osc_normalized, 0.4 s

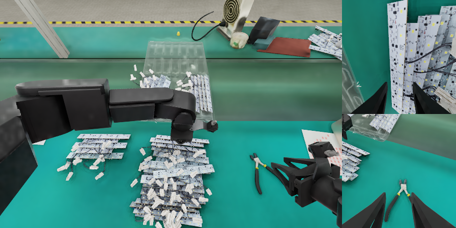R 306 -262 125, 67 24 -71, 34 -94 0, 38. L 417 -1 36, -10 2 -99, -99 9 10, 38. Base. Camera 217 26 544, 50 1 -87, 1 -100 -1

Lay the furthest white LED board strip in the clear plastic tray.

[0.000, 0.000, 0.000, 0.000, 0.000, 0.000, 0.23, 0.007, -0.031, 0.016, -0.008, -0.007, -0.008, 0.24, 0.000, 0.000, 0.000]
